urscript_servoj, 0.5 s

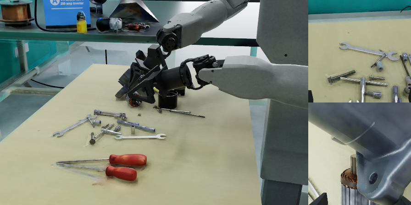R joints -43 -38 78 102 -131 30 -57, 541 -32 67, 51 11 -85, -66 -59 -47, 61. L joints -30 4 2 -126 5 26 1, 450 239 167, 94 -3 -35, -2 -100 2, 89. Camera 134 1175 536, 25 -89 -39, -96 -27 0
servoj([-0.7428, -0.6577, 1.3639, 1.7777, -2.2846, 0.5309, -0.9938]) # right
rq_move(81) # right
servoj([-0.5240, 0.0713, 0.0369, -2.1967, 0.0901, 0.4571, 0.0208]) # left
rq_move(2) # left

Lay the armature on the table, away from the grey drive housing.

servoj([-0.6882, -0.6035, 1.3216, 1.6756, -2.2544, 0.4669, -0.9561]) # right
rq_move(82) # right
